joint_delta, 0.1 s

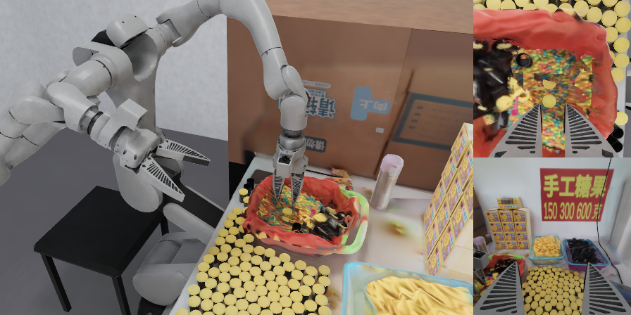R joints -130 -28 99 -168 135 -63 -39, 350 -332 378, 92 1 -38, 0 -100 -1, 119. L joints -39 -8 148 -82 -95 32 -37, 495 12 87, 0 -1 -100, -100 0 0, 42. Camera 670 -939 896, -28 78 -56, 94 34 0

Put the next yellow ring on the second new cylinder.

L522512483515526518496502
